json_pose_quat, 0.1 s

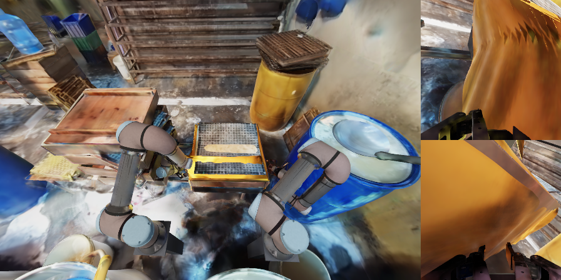R 577 -395 565, 75 51 -41, 66 -55 52, 36. L 563 226 546, 59 -50 -63, -33 -87 37, 36. Camera -109 -3 1724, 62 4 -78, 4 -100 -2
{"right": {"position": [0.577, -0.395, 0.565], "rotation": [0.004, 0.692, 0.477, 0.542], "gripper": 0.036}, "left": {"position": [0.563, 0.226, 0.546], "rotation": [0.242, 0.899, -0.091, 0.353], "gripper": 0.036}}

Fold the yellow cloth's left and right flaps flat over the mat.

{"right": {"position": [0.581, -0.395, 0.565], "rotation": [0.004, 0.693, 0.476, 0.542]}, "left": {"position": [0.567, 0.226, 0.546], "rotation": [0.241, 0.899, -0.091, 0.353]}}
